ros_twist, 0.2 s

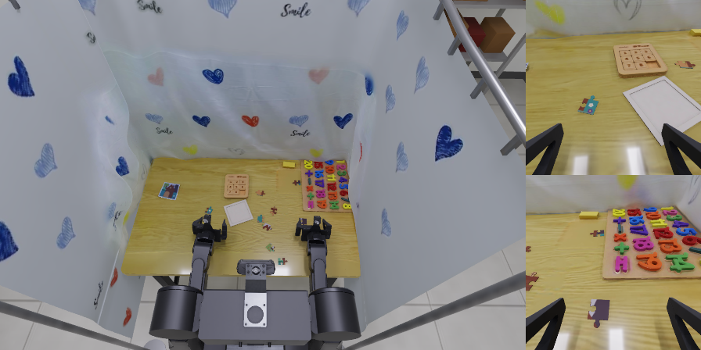R 447 -229 68, 93 0 -36, -1 -100 -2, 99. L 438 197 76, 92 -8 -39, -9 -100 -1, 95. Camera -145 -12 1288, 56 0 -83, 1 -100 1

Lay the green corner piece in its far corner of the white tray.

right_twist: {linear: {x: 0.002, y: -0.005, z: 0.010}, angular: {x: 0.00, y: 0.00, z: 0.00}}
right_gripper: {position: 0.099}
left_twist: {linear: {x: -0.046, y: -0.129, z: -0.006}, angular: {x: 0.11, y: 0.17, z: -0.42}}
left_gripper: {position: 0.089}
